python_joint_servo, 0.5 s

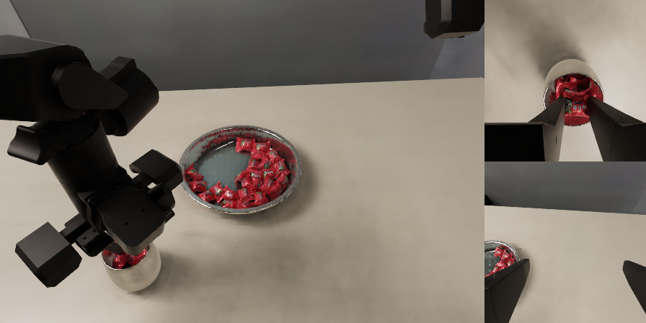R joints -1 70 77 -46 -1 0, 351 -286 309, 78 0 -63, -1 -100 -1, 86. L joints -27 92 67 -66 0 107, 244 154 98, 0 0 -100, -71 70 0, 18. Camera 0 16 464, 71 -6 -70, -11 -99 -3
right.servo_j([-0.026, 1.215, 1.337, -0.804, -0.021, -0.002])
right.gripper.move(0.086)
left.servo_j([-0.477, 1.598, 1.176, -1.151, 0.001, 1.867])
left.gripper.move(0.018)

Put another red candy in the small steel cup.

left.servo_j([-0.484, 1.620, 1.111, -1.068, -0.002, 1.860])
left.gripper.move(0.031)
